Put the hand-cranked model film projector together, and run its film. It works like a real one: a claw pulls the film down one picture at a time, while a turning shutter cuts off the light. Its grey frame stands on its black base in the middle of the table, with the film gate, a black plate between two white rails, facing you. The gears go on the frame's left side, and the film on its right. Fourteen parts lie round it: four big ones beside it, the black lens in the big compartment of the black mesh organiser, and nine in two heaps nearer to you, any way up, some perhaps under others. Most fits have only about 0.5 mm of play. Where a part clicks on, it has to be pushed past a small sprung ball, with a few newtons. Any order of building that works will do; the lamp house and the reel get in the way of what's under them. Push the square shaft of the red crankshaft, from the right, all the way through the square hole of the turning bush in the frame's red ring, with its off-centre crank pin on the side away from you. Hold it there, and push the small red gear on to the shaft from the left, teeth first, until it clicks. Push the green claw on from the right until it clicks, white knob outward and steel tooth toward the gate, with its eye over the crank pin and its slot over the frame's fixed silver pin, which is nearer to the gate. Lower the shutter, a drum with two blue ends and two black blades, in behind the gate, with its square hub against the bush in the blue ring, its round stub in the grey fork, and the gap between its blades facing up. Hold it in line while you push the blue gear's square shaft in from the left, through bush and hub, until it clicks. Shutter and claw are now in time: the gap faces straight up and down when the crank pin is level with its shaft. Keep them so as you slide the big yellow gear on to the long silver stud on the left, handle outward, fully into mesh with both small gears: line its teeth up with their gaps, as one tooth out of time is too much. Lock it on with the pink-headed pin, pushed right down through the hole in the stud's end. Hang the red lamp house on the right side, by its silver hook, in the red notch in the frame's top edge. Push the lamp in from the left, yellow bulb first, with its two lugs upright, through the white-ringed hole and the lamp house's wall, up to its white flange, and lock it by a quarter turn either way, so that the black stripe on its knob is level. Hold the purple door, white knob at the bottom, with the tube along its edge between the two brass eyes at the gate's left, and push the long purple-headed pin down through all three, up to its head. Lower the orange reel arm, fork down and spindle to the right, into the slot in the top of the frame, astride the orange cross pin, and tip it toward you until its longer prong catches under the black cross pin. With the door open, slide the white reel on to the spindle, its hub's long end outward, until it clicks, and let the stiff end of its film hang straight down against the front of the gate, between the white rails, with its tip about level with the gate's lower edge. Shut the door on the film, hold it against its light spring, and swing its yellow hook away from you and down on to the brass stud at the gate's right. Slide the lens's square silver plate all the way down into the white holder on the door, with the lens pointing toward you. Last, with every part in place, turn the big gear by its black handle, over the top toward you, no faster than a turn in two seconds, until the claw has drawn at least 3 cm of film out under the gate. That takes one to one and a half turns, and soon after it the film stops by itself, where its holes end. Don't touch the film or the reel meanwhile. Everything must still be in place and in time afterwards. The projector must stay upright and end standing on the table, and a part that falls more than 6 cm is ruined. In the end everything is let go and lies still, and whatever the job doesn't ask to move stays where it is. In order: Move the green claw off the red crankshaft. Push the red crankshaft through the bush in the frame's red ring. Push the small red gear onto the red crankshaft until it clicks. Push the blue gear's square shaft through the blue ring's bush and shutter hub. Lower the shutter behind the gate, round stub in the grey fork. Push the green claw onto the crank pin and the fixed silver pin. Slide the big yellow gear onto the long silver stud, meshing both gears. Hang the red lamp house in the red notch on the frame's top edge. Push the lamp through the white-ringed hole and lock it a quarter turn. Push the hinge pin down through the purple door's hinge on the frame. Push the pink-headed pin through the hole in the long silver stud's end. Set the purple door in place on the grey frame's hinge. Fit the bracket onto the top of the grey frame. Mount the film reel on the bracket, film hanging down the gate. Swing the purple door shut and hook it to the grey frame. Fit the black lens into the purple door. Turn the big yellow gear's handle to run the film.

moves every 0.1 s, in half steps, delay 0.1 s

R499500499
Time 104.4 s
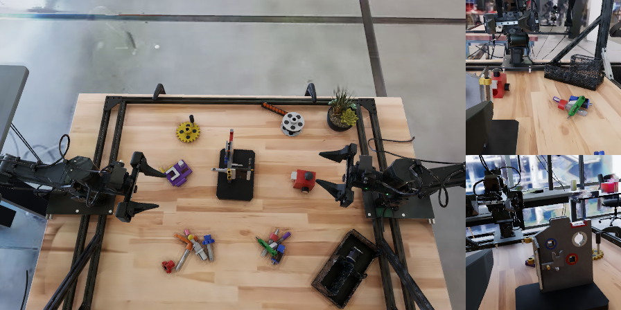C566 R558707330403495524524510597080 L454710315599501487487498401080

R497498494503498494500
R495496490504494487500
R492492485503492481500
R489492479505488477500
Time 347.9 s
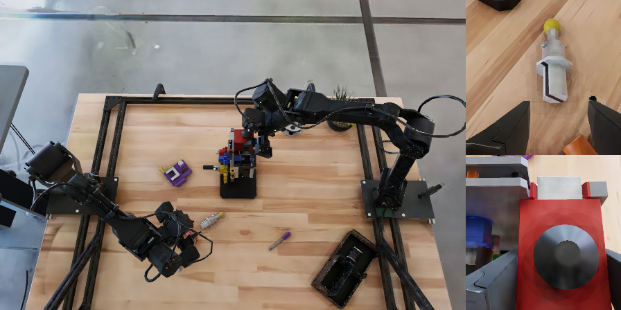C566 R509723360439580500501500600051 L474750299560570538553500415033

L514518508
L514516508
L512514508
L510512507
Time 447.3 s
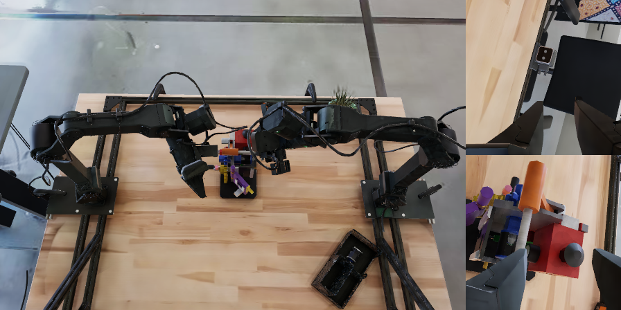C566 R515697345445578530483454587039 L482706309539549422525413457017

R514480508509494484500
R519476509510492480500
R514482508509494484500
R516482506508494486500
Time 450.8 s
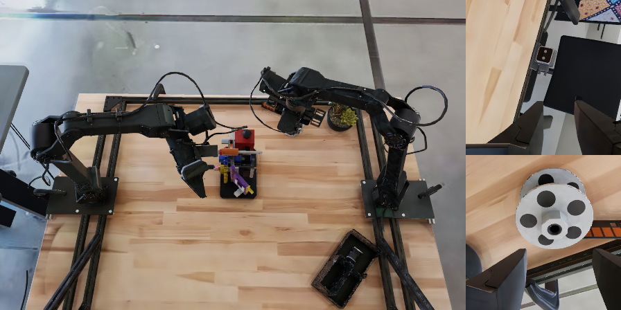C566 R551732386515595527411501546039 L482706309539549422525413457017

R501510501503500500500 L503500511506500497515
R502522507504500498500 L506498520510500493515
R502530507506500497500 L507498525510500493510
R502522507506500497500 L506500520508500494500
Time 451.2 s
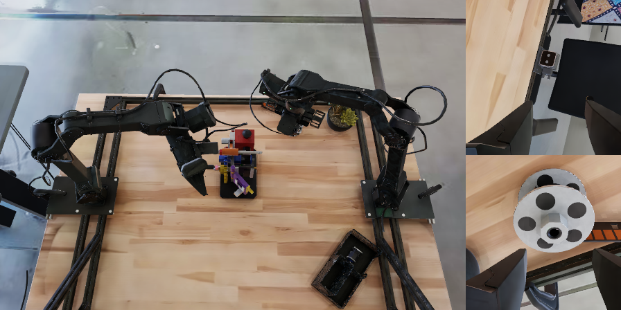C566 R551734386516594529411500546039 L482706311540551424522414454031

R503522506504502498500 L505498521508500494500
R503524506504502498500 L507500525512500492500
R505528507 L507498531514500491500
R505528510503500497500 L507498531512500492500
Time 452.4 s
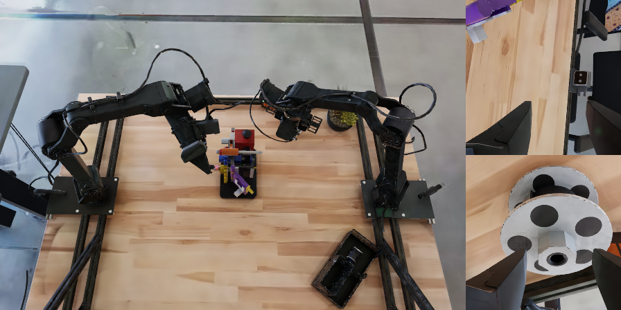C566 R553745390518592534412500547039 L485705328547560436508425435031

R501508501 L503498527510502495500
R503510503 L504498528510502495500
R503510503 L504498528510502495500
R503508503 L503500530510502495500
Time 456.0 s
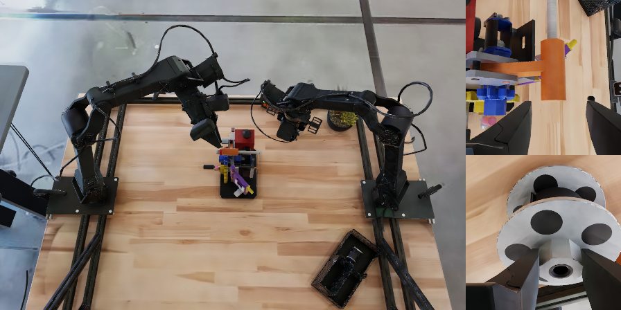C566 R554748390518592534412500547024 L493706345549566443498436424031

R500500500500500500476 L515520487
R500500500500500500476 L515520487
L508512491
R500490500 L508512491
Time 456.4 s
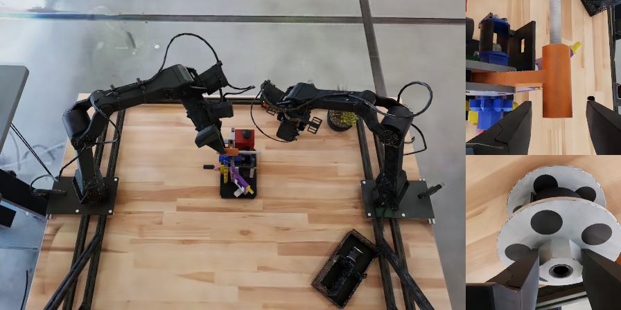C566 R554748390518592534412500547024 L495709343549566443498436423031

R500482500 L508514491
R500480500 L508512491
R500482500 L504508496
R500482500
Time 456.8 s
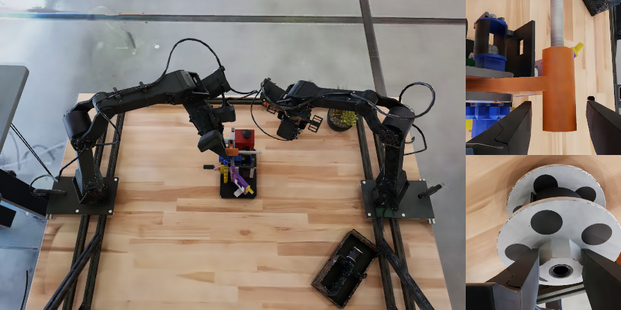C566 R554745390518592534412500547024 L496711342549566443498436423031

R500482500
R500484500
R500484500
R500486500
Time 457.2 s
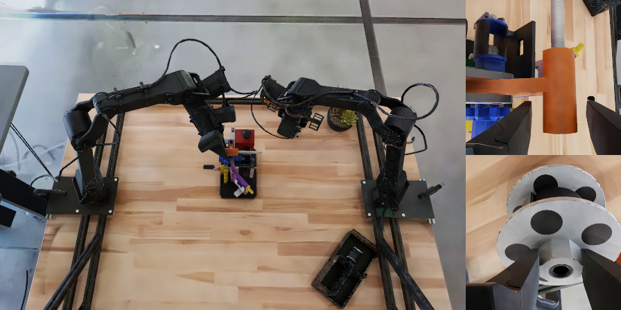C566 R554742390518592534412500547024 L497712342549566444498436423031

R500486500
R500488500
R499488501
R499490501
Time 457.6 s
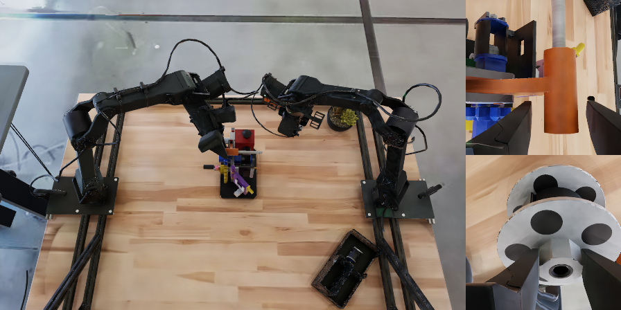C566 R554740390518592534412500547024 L497712342549566444498436423031

R500490500
R500490497
R500488500
R499488501
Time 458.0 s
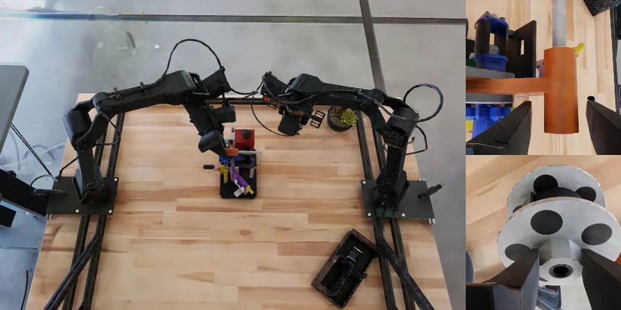C566 R554738390518592534412500547024 L497712342549566444498436423031

R500490500
R500488500
R500490500
R500494500
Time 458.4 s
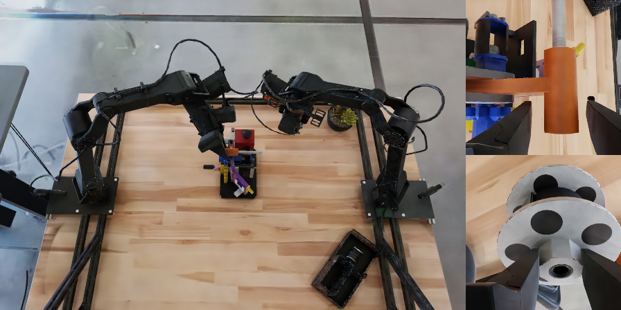C566 R554736390518592534412500547024 L497712342549566444498436423031

hold
hold
hold
R497498494499512513490 L500498500500500500468
R495500490500524524490 L500500500500500500468
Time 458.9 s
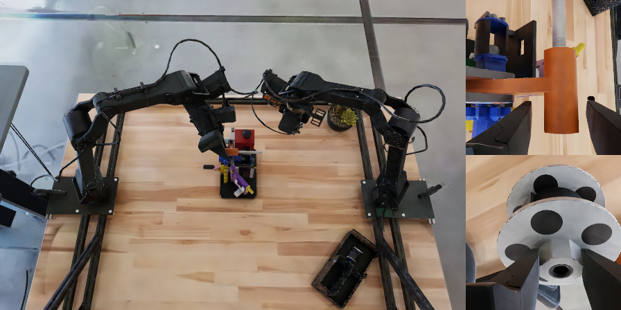C566 R554736390518592534412499548024 L497712342549566444498436423026

R497502486498528528490 L500498500500500500480
R494500486500528530490 L499500501500500500483
R494498486497528530490 L500498500500500500483
R494498486497528530490 L500500500500500500483
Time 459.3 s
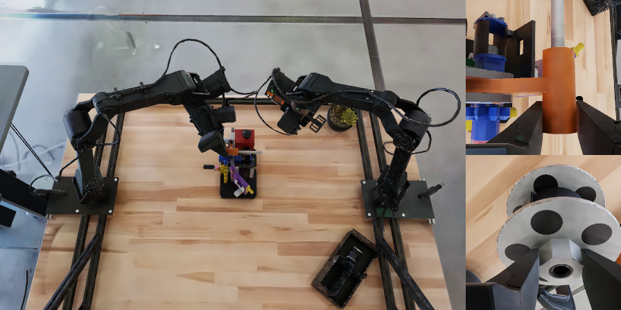C566 R552735387504595531427482565024 L497712341549566443498436423018

R494498486494528530490
R495498485494528530490
R494496483494528530490
R495496485494528530490
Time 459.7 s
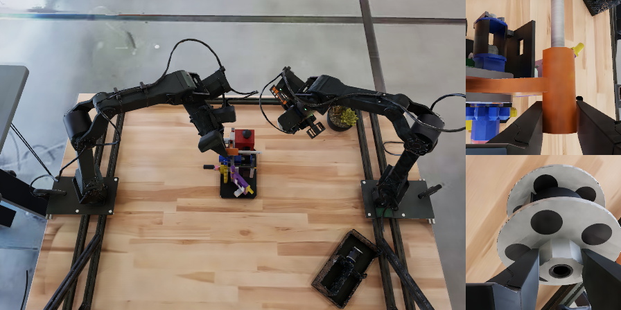C566 R552735385492595529444472578024 L497712341549566443498436423018

R494496483491526530490
R495496485491526530490
R495494485490526529490
R494494483489526530490
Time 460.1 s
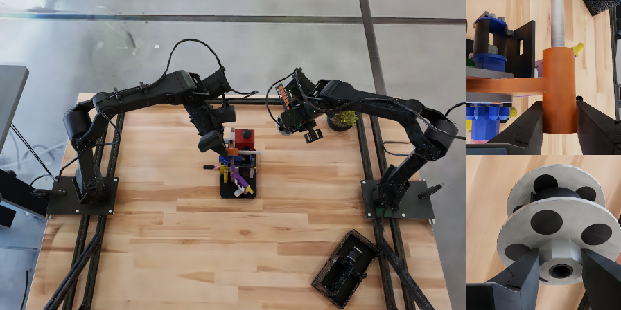C566 R550734382479594527466466588024 L497712341549566443498436423018

R494492483489526530490
R495494482487526532490
R495492479486524530490
R495492479486522530490
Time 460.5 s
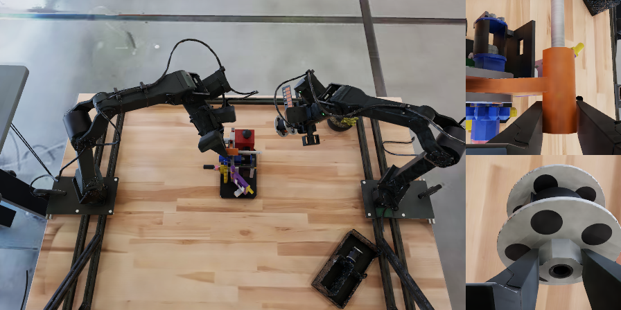C566 R549732379464590526490469595024 L497712341549566443498436423018

R495490479484522529490
R496492480483522530490
R498490479483522530490
R498490479481520529490
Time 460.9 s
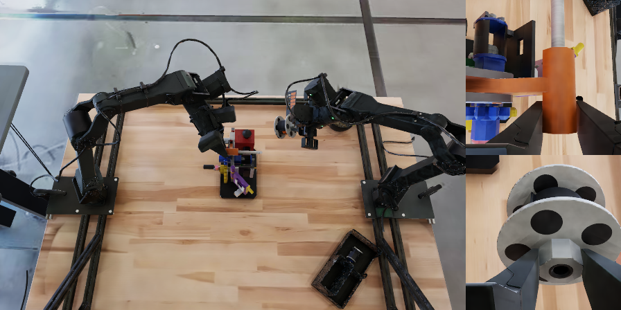C566 R548730374449583524514481597024 L497712341549566443498436423018

R499490477480520531490
R499490475480518531490
R500490476479518529490
R500488476476516529490
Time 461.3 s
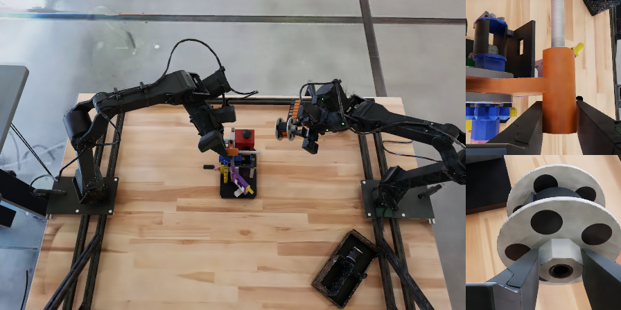C566 R548728370437575521528496596024 L497712341549566443498436423018

R498488476476516529490
R496488478474516531490
R491488481473512529490
R487488485473510529490
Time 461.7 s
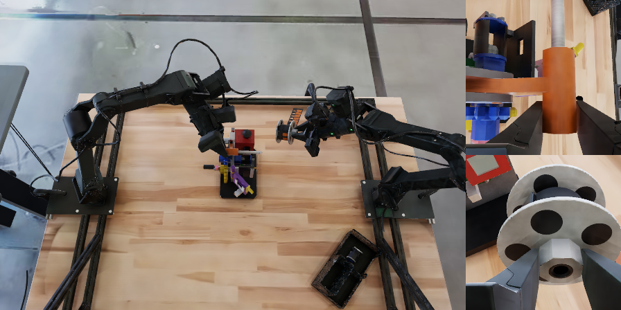C566 R547726366425564518538519590024 L497712341549566443498436423018

R481486488474510528490
R480486492473510527490
R477486495470506527490
R476486494469504528490
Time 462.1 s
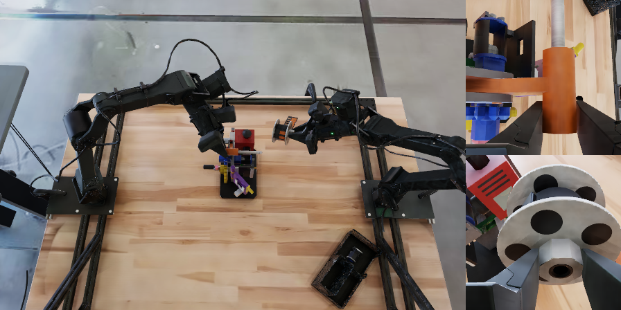C566 R544723364415551513539543582024 L497712341549566443498436423018

R479484494467504527490
R480484492467504524490
R483484489466500523490
R484482488467498524490
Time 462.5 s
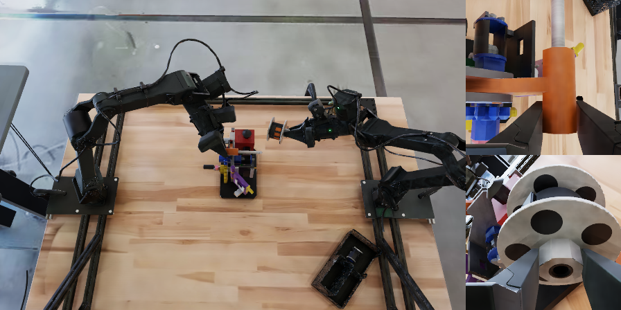C566 R539719363407536506531569566024 L497712341549566443498436423018

R487484485466496523490
R491486483465494520490
R494484480464492518490
R495482479464490518490
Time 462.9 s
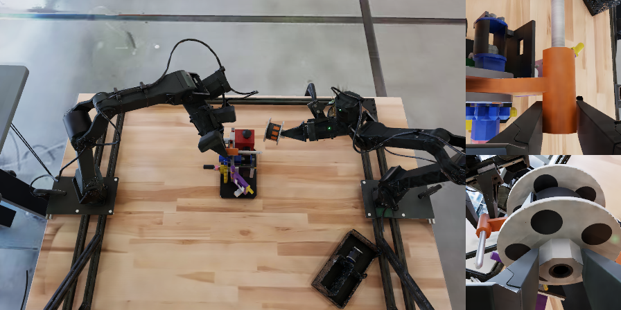C566 R536715360402522496517586548024 L497712341549566443498436423018

R500486476464488516490
R505488474464488513490
R506488473465486511490
R507490471466484510490
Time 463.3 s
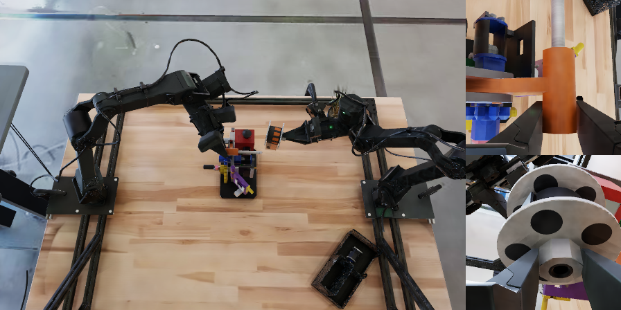C566 R536712356401511487506596528024 L497712341549566443498436423018

R506492479478488507490
R508496480480488504490
R509496476479486502490
R510496477479486502490
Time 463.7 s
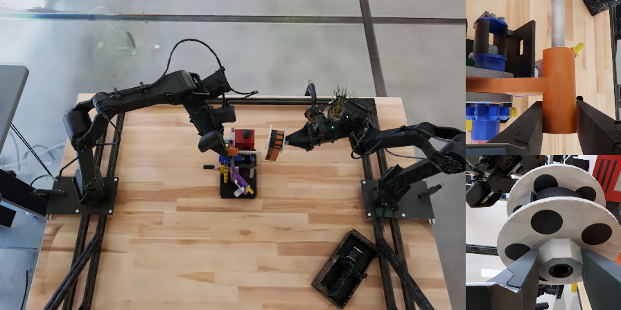C566 R538710350403502476499600509024 L497712341549566443498436423018

R509498478480488501490
R508498480483490501490
R508500480484490499490
R505500486490492499490
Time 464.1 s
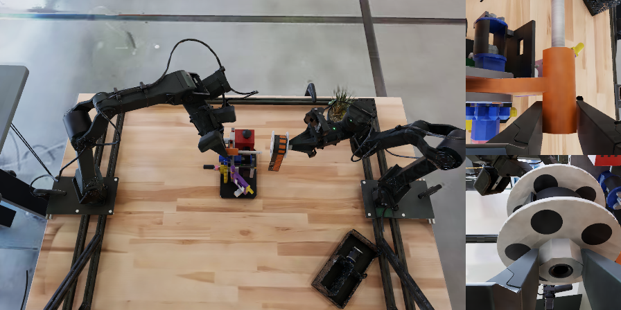C566 R540710347405498470498600498024 L497712341549566443498436423018

R497500489494494500490
R491500492
R487498493497498500490
R488500495
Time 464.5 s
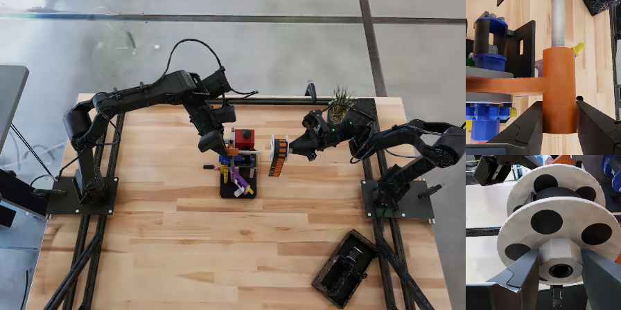C566 R539709344406496466499600494024 L497712341549566443498436423018

R491500495497498500490
R491500495
R491498498
R493498496497498500490
